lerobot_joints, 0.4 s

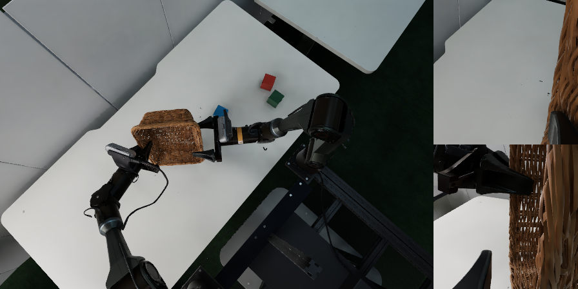R joints 26 99 -25 -24 -65 20, 331 -68 224, 68 72 -11, 68 -68 -27, 98. L joints -9 115 -77 -83 55 109, 443 53 230, 28 -87 -41, -93 -35 11, 12. Camera 154 29 1018, 14 -16 -98, -75 -66 0
{"right_j1.pos": 25.6, "right_j2.pos": 99.1, "right_j3.pos": -24.9, "right_j4.pos": -23.7, "right_j5.pos": -65.1, "right_j6.pos": 20.1, "right_grip.pos": 100, "left_j1.pos": -9.3, "left_j2.pos": 115.4, "left_j3.pos": -77.5, "left_j4.pos": -82.8, "left_j5.pos": 54.6, "left_j6.pos": 108.8, "left_grip.pos": 13}

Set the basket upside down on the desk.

{"right_j1.pos": 27.1, "right_j2.pos": 101.0, "right_j3.pos": -28.8, "right_j4.pos": -21.2, "right_j5.pos": -62.9, "right_j6.pos": 19.4, "right_grip.pos": 100, "left_j1.pos": -9.3, "left_j2.pos": 115.4, "left_j3.pos": -77.5, "left_j4.pos": -82.8, "left_j5.pos": 54.6, "left_j6.pos": 108.8, "left_grip.pos": 0}
